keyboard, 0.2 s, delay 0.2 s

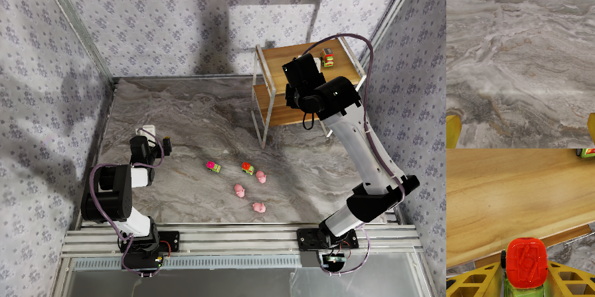R 215 599 504, 15 70 70, 99 -8 -13, 30. L -299 890 526, -5 49 87, 100 2 5, 93. Camera 951, -2 88 48, 100 2 0

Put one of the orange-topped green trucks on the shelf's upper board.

R> d7 f2 w28 q3 x30
